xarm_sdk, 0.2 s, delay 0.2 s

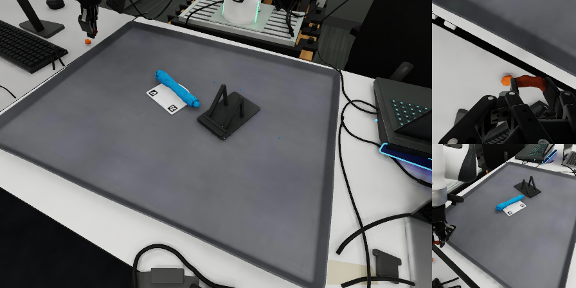R 445 -360 52, 1 -41 -91, 88 43 -18, 36. Camera 903 304 414, -52 -23 -83, -43 90 2
arm.set_servo_cartesian([444.7, -360.1, 52.1, -168.8, 21.5, 120.3])
arm.set_gripper_position(349)

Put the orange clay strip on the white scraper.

arm.set_servo_cartesian([469.3, -304.0, 65.7, -169.4, 17.4, 126.3])
arm.set_gripper_position(0)
